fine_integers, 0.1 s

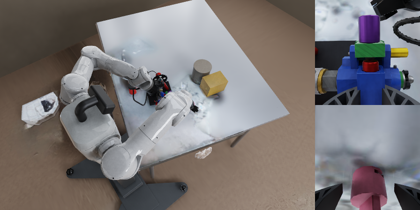R 575 -29 38, 49 10 -86, -20 98 0, 59. L 410 91 139, 42 -17 -89, -39 -92 -1, 25. Camera -6 -449 1199, 30 41 -86, 81 -59 0
57491,-2866,3771,-2630,26042,741,5947,40980,9086,13941,29157,-5916,7007,2507

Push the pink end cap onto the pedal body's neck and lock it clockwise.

57626,-2834,3480,-2693,26033,744,6024,40973,9094,13924,29161,-5915,7000,0
